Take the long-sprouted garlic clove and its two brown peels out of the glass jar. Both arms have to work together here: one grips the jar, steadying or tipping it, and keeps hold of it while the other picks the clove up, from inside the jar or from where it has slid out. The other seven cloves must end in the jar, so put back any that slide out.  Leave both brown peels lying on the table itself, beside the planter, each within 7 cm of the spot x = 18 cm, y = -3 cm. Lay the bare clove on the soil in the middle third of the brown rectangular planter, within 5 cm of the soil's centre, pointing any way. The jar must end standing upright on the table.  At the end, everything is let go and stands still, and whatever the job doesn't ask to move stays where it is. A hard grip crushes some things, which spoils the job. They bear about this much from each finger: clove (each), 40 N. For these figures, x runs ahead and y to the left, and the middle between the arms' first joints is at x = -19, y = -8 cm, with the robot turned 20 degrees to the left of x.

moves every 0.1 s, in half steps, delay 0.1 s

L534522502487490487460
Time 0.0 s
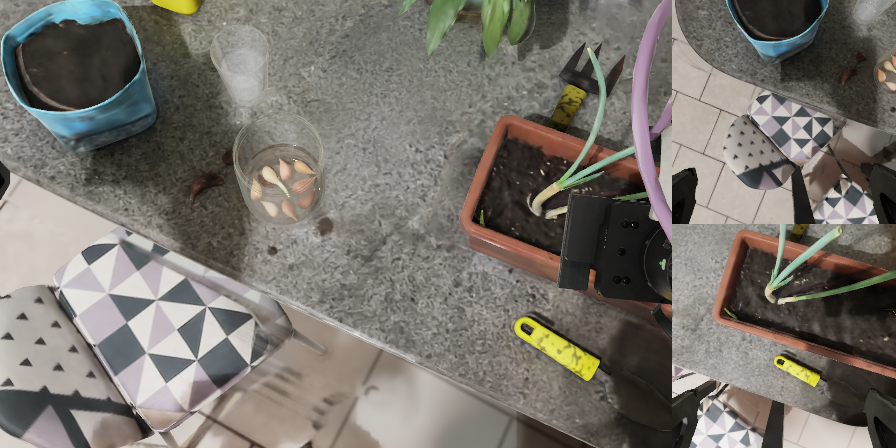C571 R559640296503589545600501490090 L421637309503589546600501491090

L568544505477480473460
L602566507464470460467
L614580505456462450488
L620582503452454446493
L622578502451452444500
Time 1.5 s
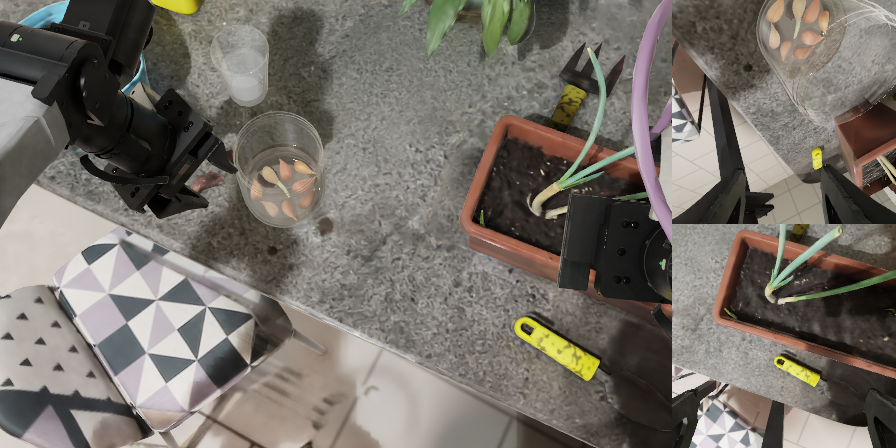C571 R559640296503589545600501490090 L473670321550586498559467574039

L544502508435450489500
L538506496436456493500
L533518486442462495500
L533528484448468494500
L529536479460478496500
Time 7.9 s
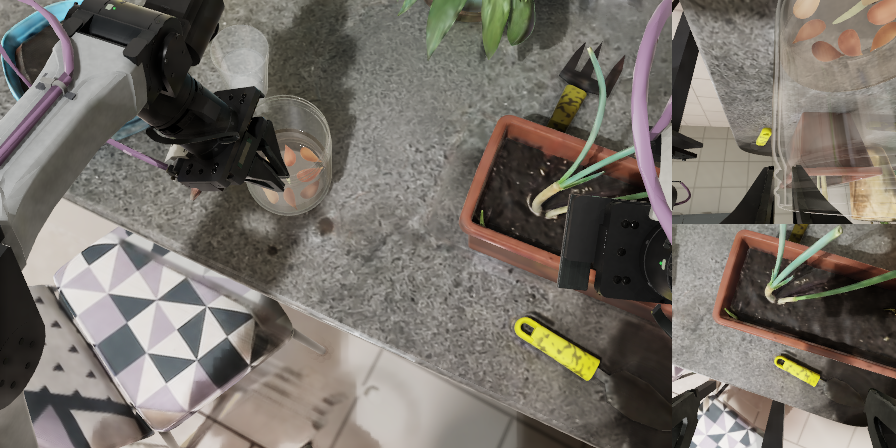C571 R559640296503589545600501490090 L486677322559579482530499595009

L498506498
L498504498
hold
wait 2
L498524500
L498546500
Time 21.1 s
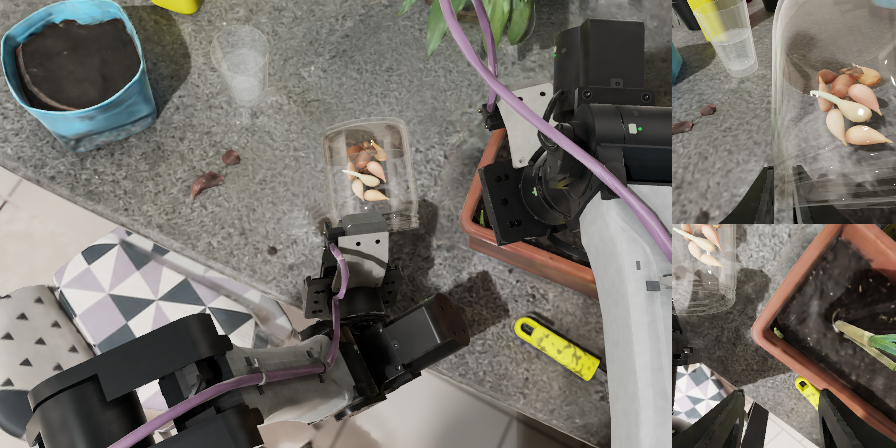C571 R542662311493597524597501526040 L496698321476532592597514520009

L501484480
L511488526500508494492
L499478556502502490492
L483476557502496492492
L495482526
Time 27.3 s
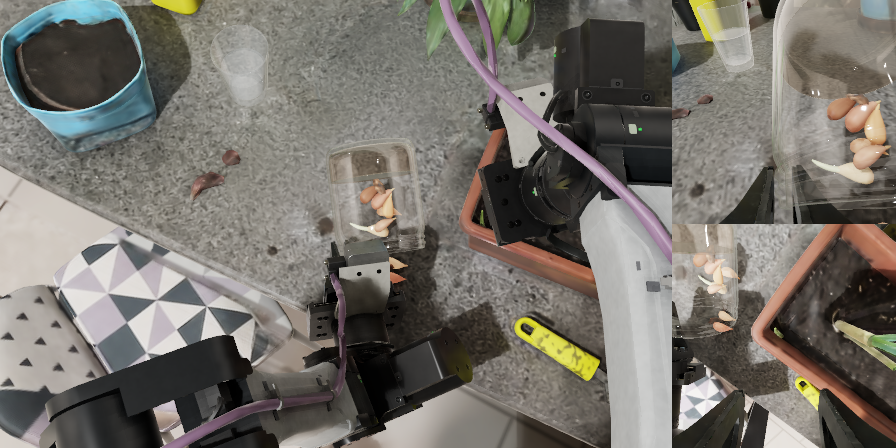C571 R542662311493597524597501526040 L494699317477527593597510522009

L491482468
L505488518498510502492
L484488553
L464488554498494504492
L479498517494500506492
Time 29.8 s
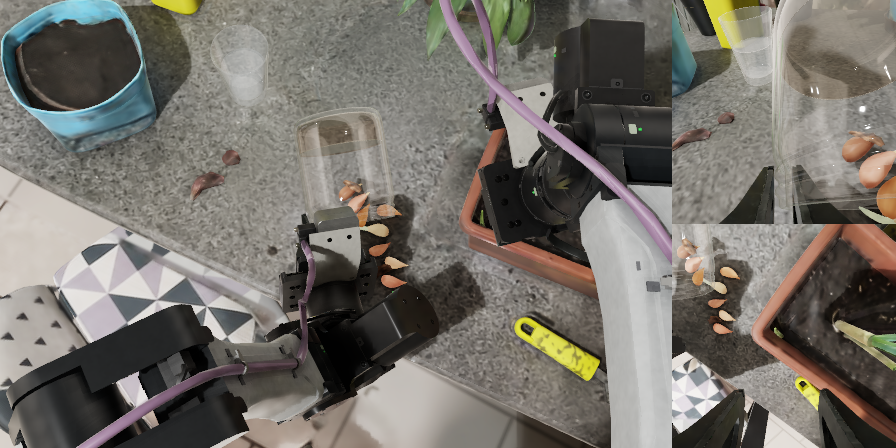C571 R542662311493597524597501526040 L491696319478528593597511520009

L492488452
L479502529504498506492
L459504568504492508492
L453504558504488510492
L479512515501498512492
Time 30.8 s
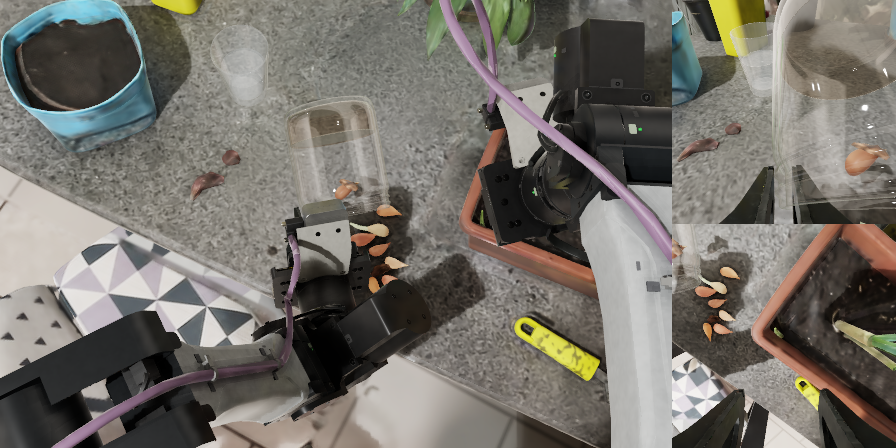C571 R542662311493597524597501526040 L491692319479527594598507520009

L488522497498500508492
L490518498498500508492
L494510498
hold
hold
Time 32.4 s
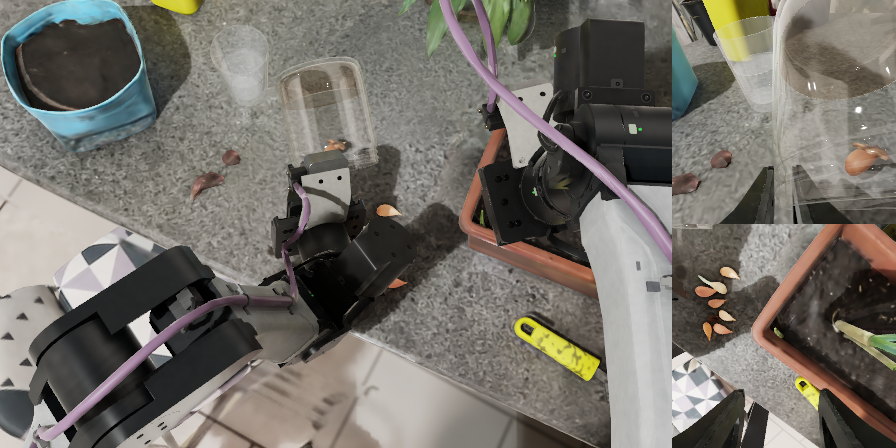C571 R542662311493597524597501526040 L489698336472526592596515525009

L539488472500512492492
L514492551500508492492
L499476532501500488492
L501468470503496488492
L513480481502502490492
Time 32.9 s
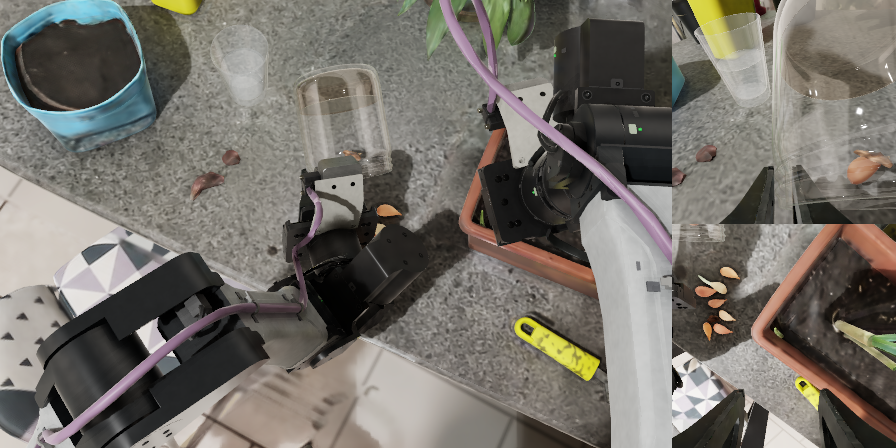C571 R542662311493597524597501526040 L490699333471526592596515525009

L525486529500512490492
L513478561501506488492
L499472562503500488492
L510478534504504490492
L529486511502510492492
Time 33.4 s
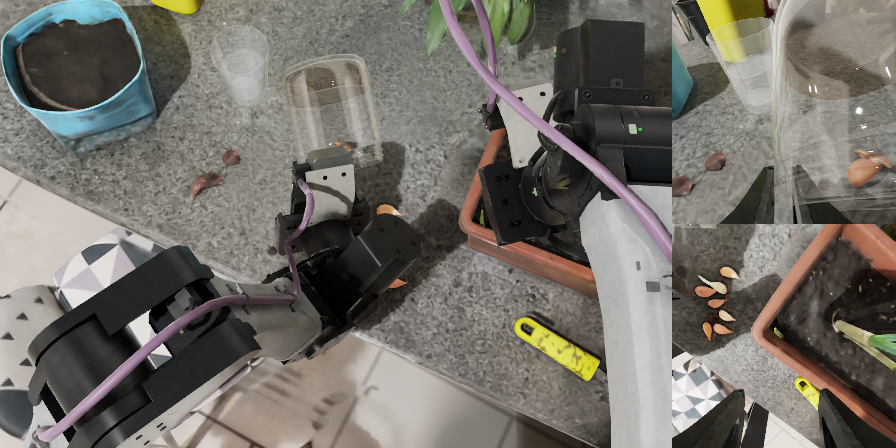C571 R542662311493597524597501526040 L489697336471526592596516525009

L536488504502512490492
L532490505502510490492
L528490507501510488492
L528490507501510488492
L526490507502508490492
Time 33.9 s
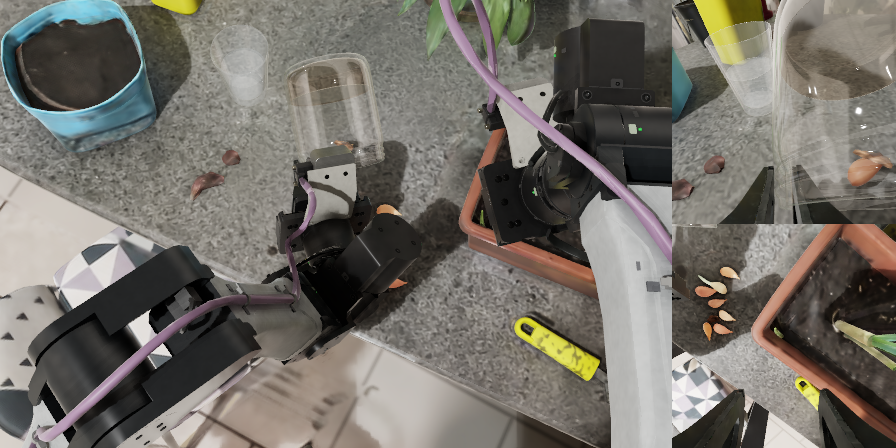C571 R542662311493597524597501526040 L490697336474526593596515523009

L522492505500506492492
L516492505500504494492
L508496504
hold
hold
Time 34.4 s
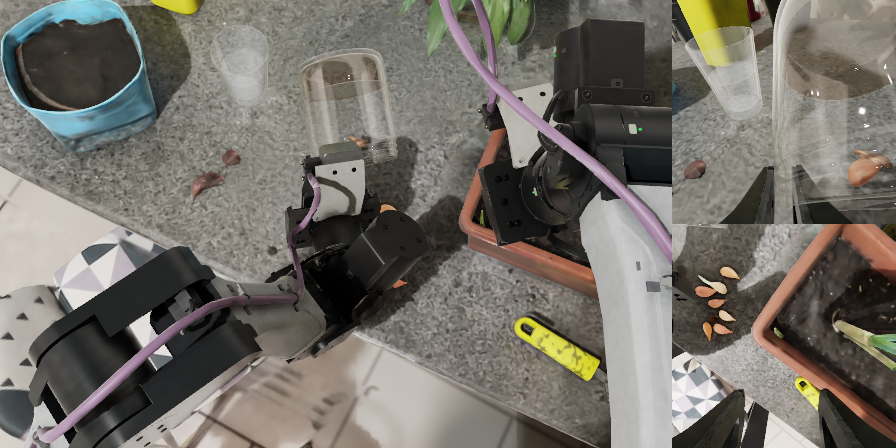C571 R542662311493597524597501526040 L494696337478527594597512520009

hold
L496498498
L496498498
L496498500
hold
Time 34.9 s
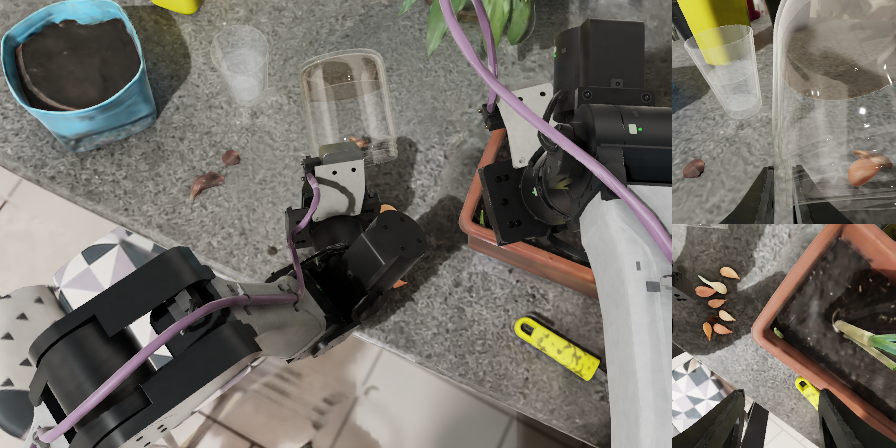C571 R542662311493597524597501526040 L494696337478527594597511520009

hold
hold
hold
L500496500
L502500504512500501492
L504504510522500503492
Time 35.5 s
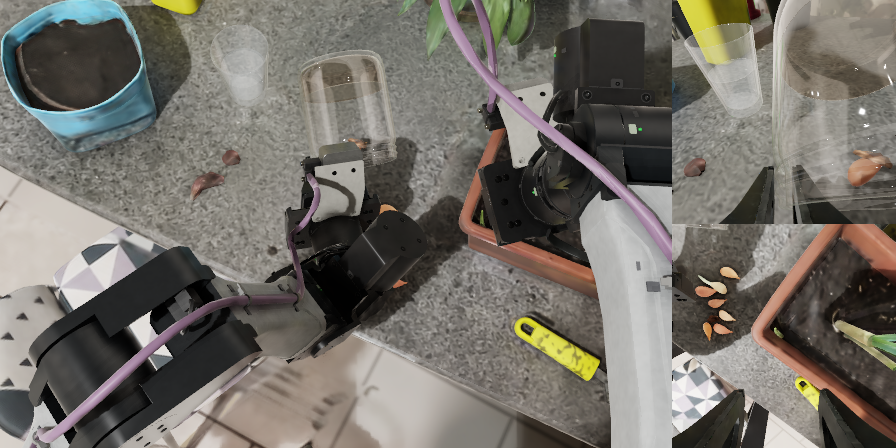C571 R542662311493597524597501526040 L494696337478527594597512520009

L510498457520500501492
L509498397514498505492
L496506452506498508492
L486506541504498504492
L483488527506492498492
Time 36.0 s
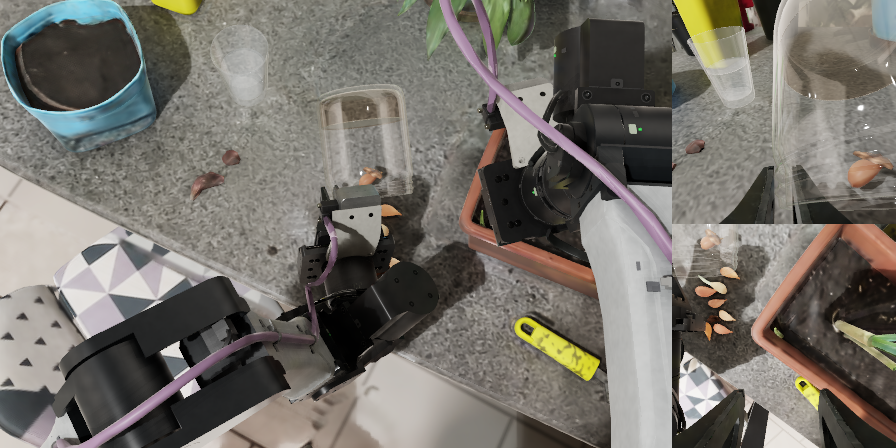C571 R542662311493597524597501526040 L499697329483521596598513515009

L484484463506490498492
L491504472
L501514522498506504492
L492506552
L478500553
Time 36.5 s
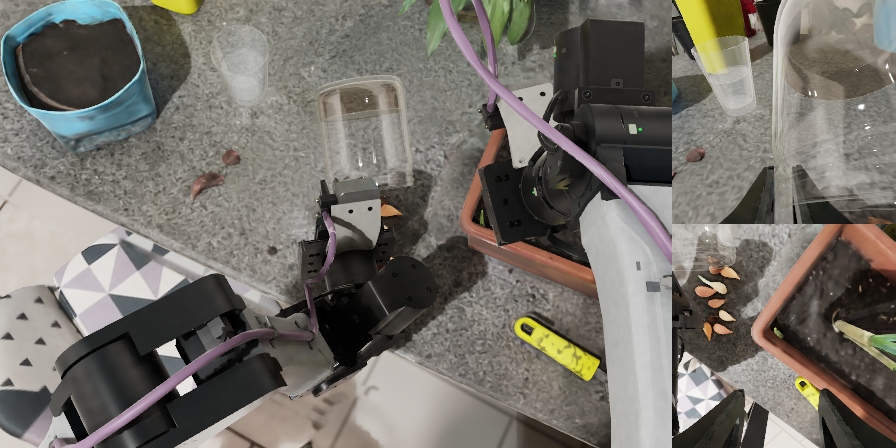C571 R542662311493597524597501526040 L496694333479519596598510520009

L487508523
L508516500498504504492
L516516495498508504492
L512516495498506504492
L510516500498506504492
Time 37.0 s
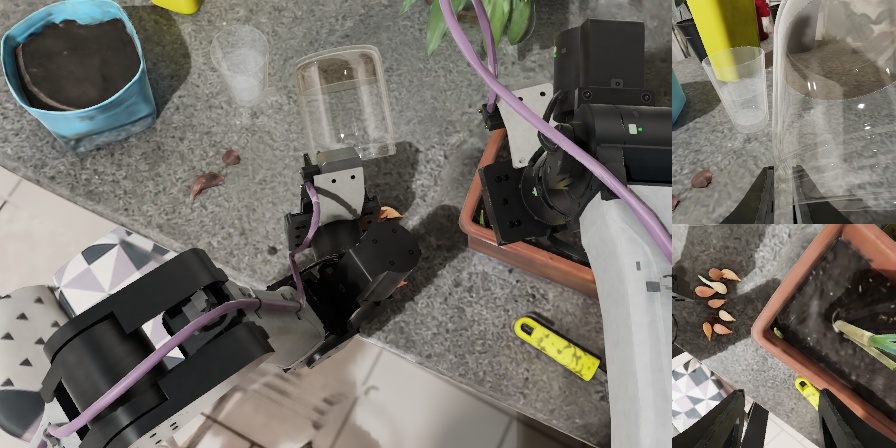C571 R542662311493597524597501526040 L493693336475518595597510523009

L508516500
L508518500
L506516498
L504510498
L504502498
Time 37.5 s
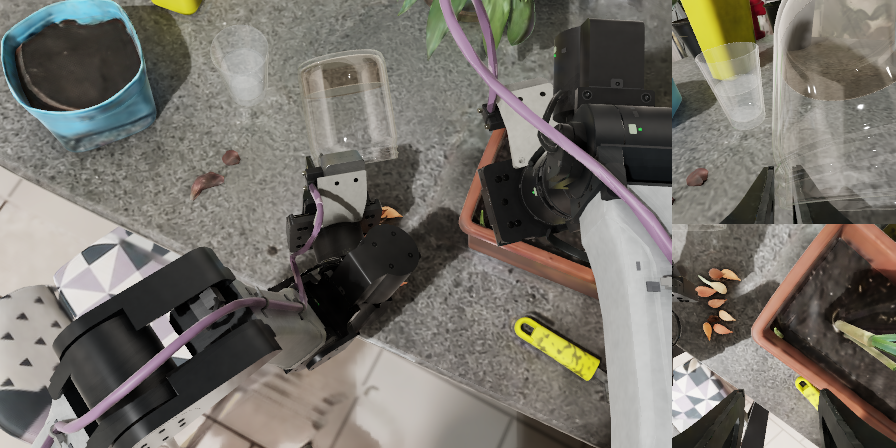C571 R542662311493597524597501526040 L494696336477518596597512521009

hold
hold
hold
hold
L494496490490498494492
L491492482479498489492
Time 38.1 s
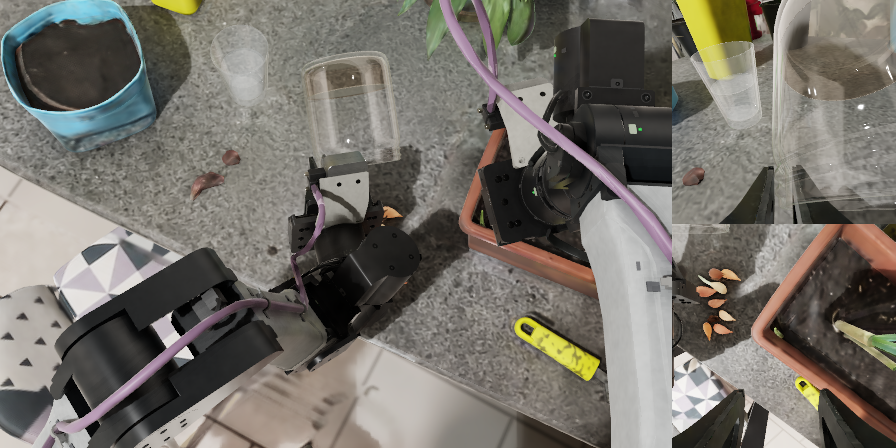C571 R542662311493597524597501526040 L494696336478519596597511520009

L487484473469500483492
L486466467465500480492
L484458461461498474492
L480464455455496474492
L476472449449496476492
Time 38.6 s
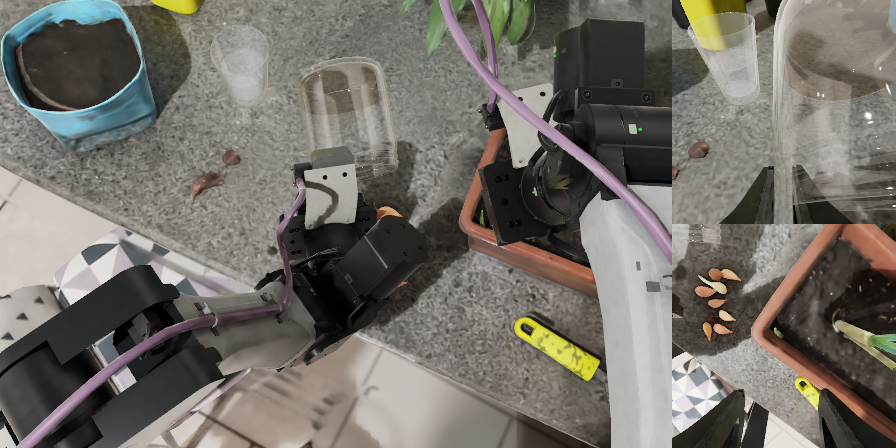C571 R542662311493597524597501526040 L494692331484541590599502517009

L469476445445496478492
L463476444443494479492
L460472446443494479492
L456470450443490479492
L456466450443490479492
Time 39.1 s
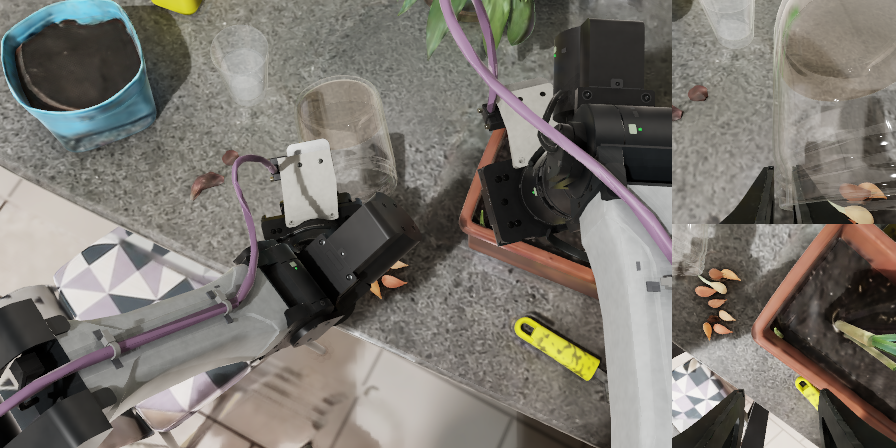C571 R542662311493597524597501526040 L492689323495570572598490517009

L458466450445488478492
L458468450445488478493
L460468450445488478493
L460468452445486476493
L462468454447486476493
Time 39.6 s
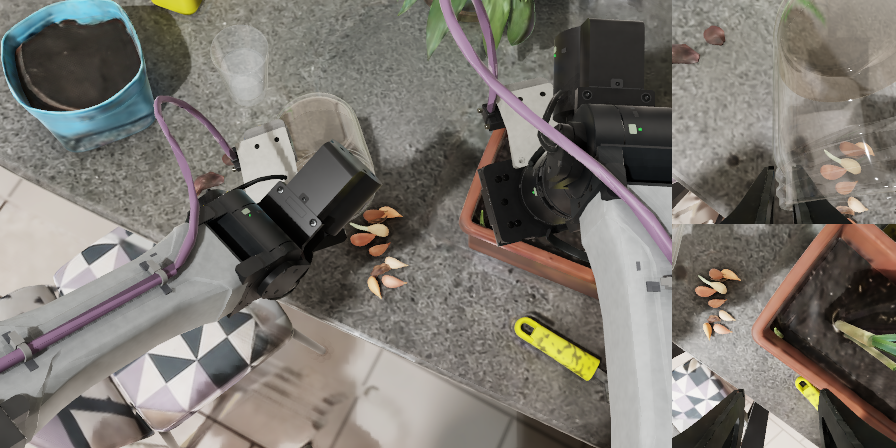C571 R542662311493597524597501526040 L487686318503588547593480530009

L462468454447484476493
L464468454447484476493
L466468453447484476493
L468470455447482476493
L468476453445482476493
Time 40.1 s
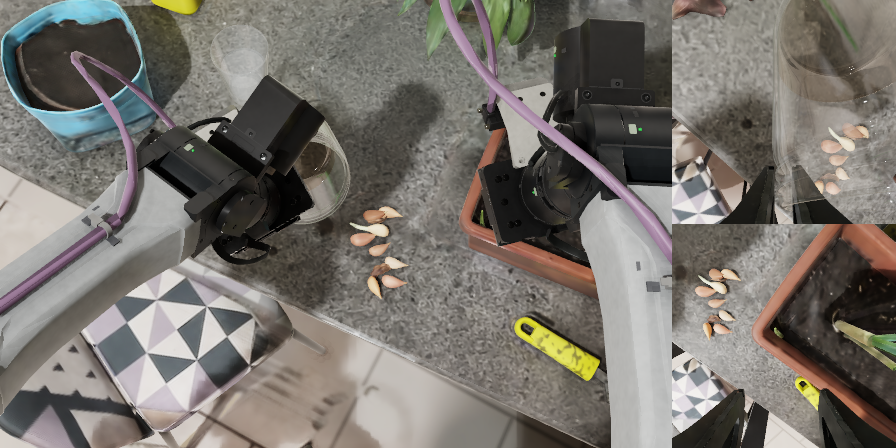C571 R542662311493597524597501526040 L481683317514596525584475549009

R475518525498478506483 L470482451441482477493
R450536548497456512483 L470490451437480477493
R423552574495434518491 L472498447433480477493
R410562588495420522500 L471498443433480475493
R410562584497418522500 L475492439431480473493
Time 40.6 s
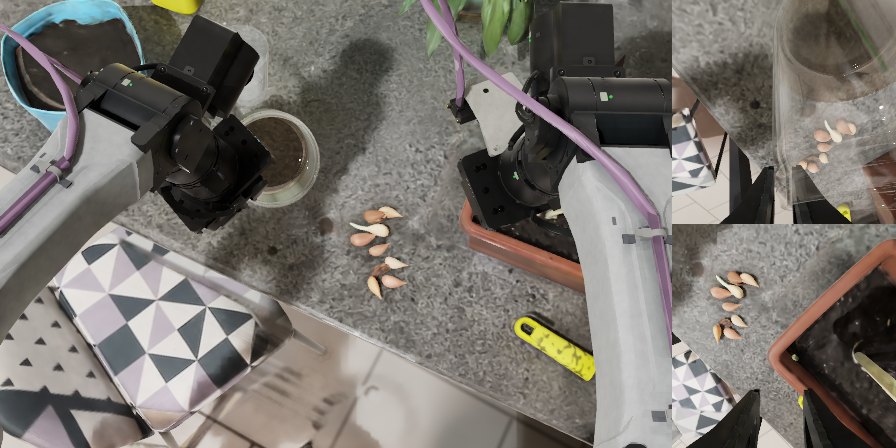C571 R534669318482597517588508548023 L475681319526596506570477568009

R411560572499418522500 L479486437431480469493
R418568550499420516500 L483482437433480469493
R423580534498420510500 L487482435434482467493
R436602497500424494500 L493490432437484469493
R449620474505428484500 L499496430439486469493
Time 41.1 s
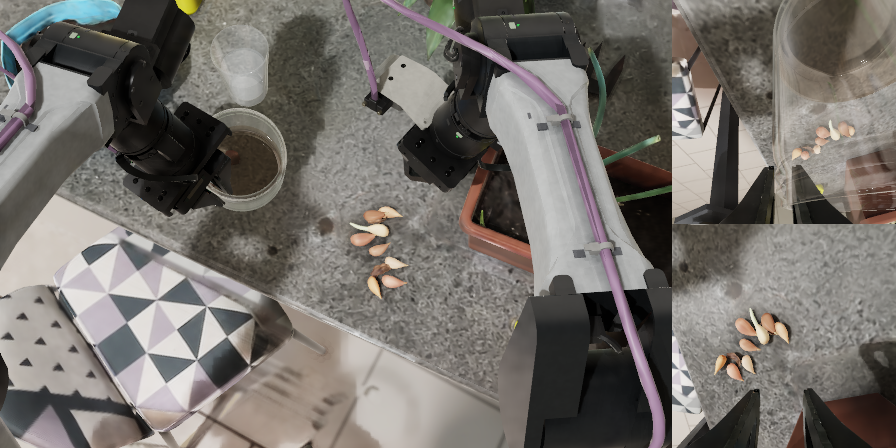C571 R519683328471596504555513583023 L469682320538592491555486582009

R466618459509440476500 L507506432449492474493
R484606461513452473500 L513512431455498478493
R497578488519468479500 L517510431461500480493
R504560504519478485500 L517510429463502480493
R505530518518488491500 L513508429463502484493
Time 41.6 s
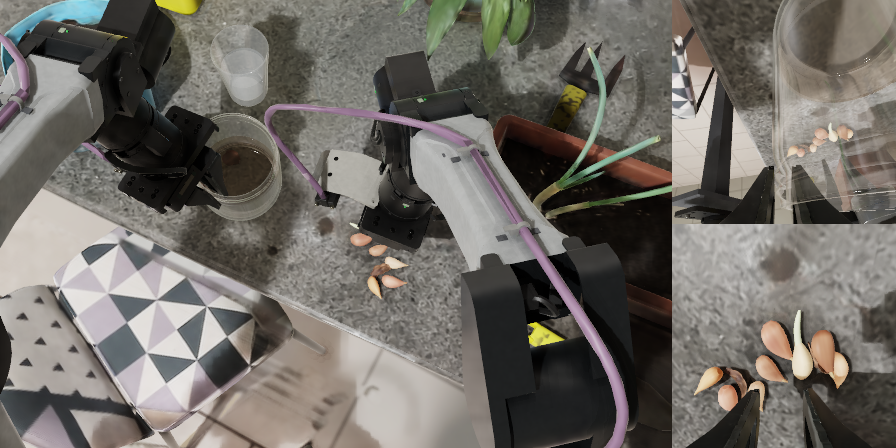C571 R514705317484599498530507595023 L469685320544589487551487585009

R503510518514492495500 L507508428461502488493
R503500512508496498500 L503508426461504490493
L503508424461504490493
L503506424461504490493
R502500494 L503506424462504492493
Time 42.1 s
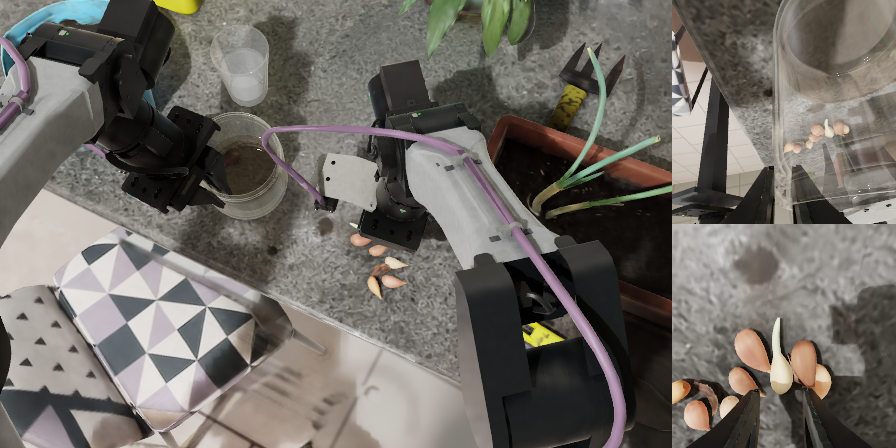C571 R514707320485599503528501596023 L470686321547588487550486585009

R502498494 L501506428462504494493
R500498496 L499506432464504498493
R500496496 L497506432464504500493
R500498496 L495506436466502500493
L493506440468500503493
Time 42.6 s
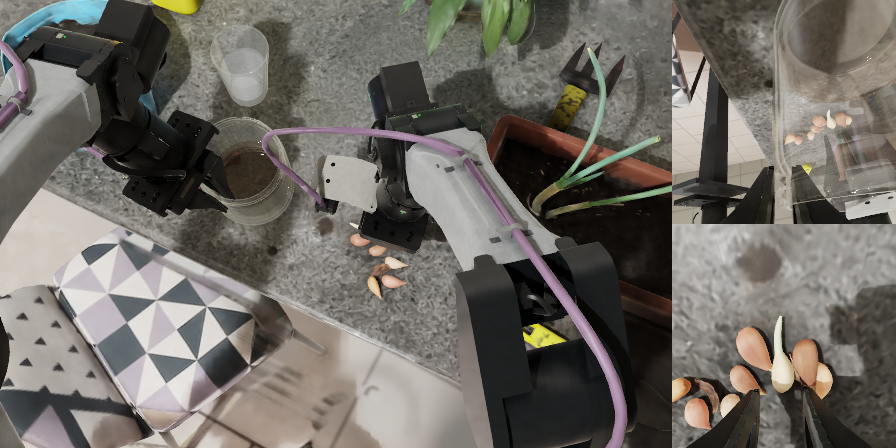C571 R514707320486599504527500596023 L470686319551585484551486585009

L492506446470500505493
L488506455474500507493
L486506461478500509493
L486506465480500509493
L487506469482498509493
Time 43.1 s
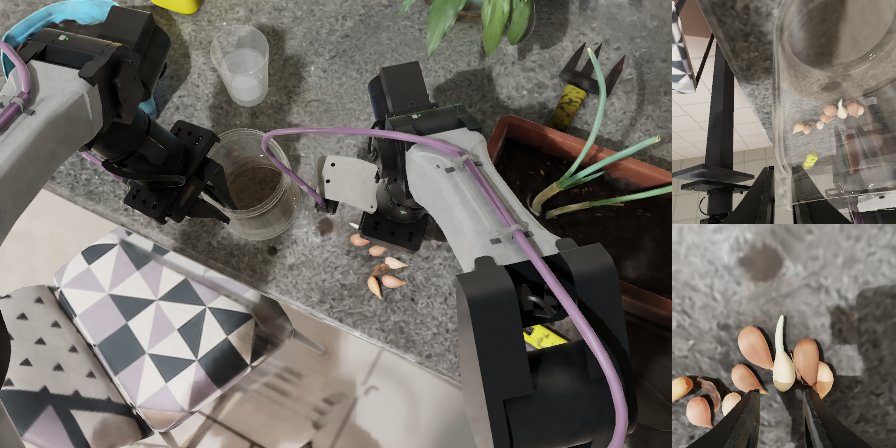C571 R514707320486599503527501596023 L471685315552582479551490585009

L487506473484498509493
L487508477486498509493
L487508479488498511493
L487508479488498511493
L487508479488498509493
L487506479488498509493
L489506480488498509493
L489506480488498509493
L489506480488498509493
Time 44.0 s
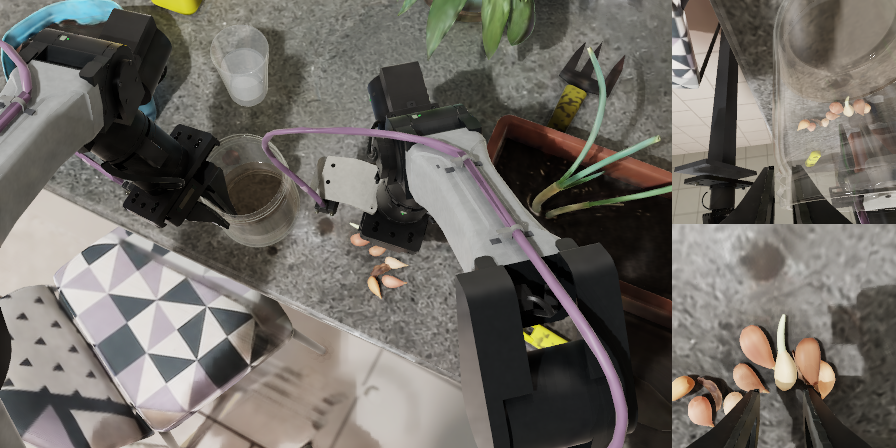C571 R514707319486599503527501596023 L471685314552582477551492586009

L489506482490498508493
L489506484490498508493
L489506484490498508493
L489506484490498508493
L489506484490498508493
L491506486492498506493
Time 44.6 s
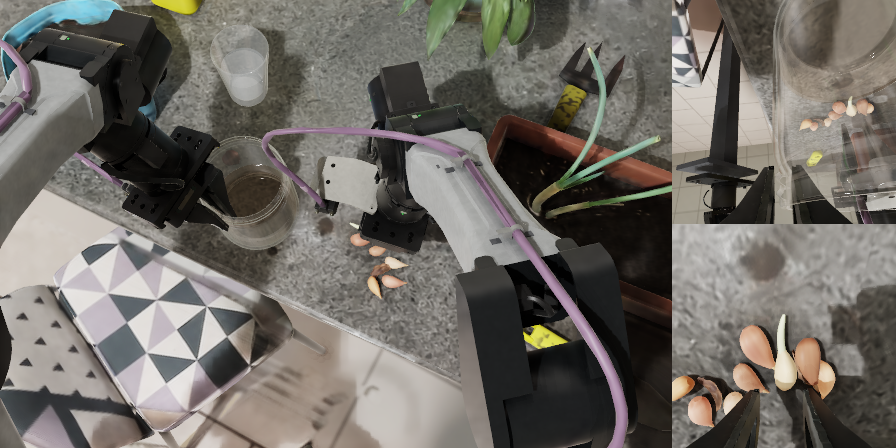C571 R514707319486599503527501596023 L471685314552582476551493586009

L491506486492498506493
L491508486492498506493
L491508486492498506493
L491506486492498506493
L491508486492498506493
L491506486492498506493
L491508486492498506493
L491506488492498506493
L491508488492498506493
R500514502500512500500 L491508488492498506493
R500526502500524500500 L491508488492498506493
R500534502500522500500 L491506488492498506493
R498534508502514500500 L491508488492498506493
R499524512504508500495 L491508488492498506493
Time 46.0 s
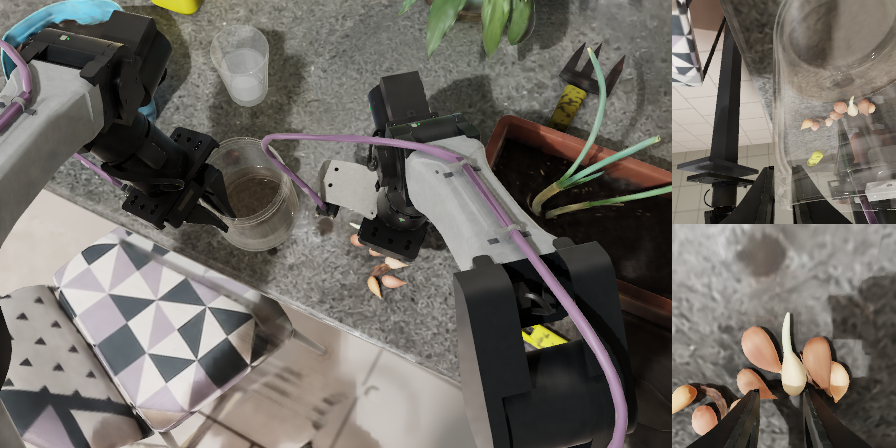C571 R514709318486599503534502594023 L471685314552582476551493586009

R499520512502504500495 L491508488492498506493
R498518508500504498495 L491508488492498506493
R500518506500502498495 L491508488492498506493
R500518506500502498495 L491508488492498506493
R500518506500502498495 L491506488494498506493
